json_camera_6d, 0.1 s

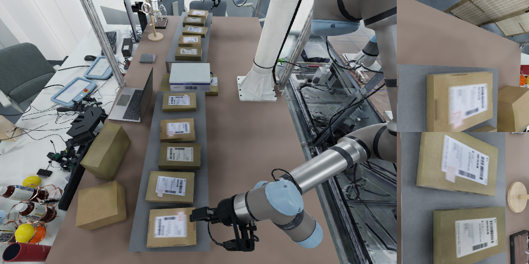R 74 -1101 1593, -58 42 70, -81 -41 -43, 87. L 9 291 604, -63 48 62, -78 -33 -54, 88. Camera 918, 0 -58 -81
{"right": {"position": [0.074, -1.101, 1.593], "rotation": [-0.103, 0.810, -0.578, -0.808, -0.406, -0.426], "gripper": 0.087}, "left": {"position": [0.009, 0.291, 0.604], "rotation": [0.052, 0.816, -0.576, -0.776, -0.330, -0.537], "gripper": 0.088}}

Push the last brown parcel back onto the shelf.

{"right": {"position": [0.075, -1.102, 1.591], "rotation": [-0.102, 0.808, -0.580, -0.808, -0.407, -0.425], "gripper": 0.088}, "left": {"position": [0.009, 0.291, 0.604], "rotation": [0.052, 0.816, -0.576, -0.776, -0.330, -0.537], "gripper": 0.088}}
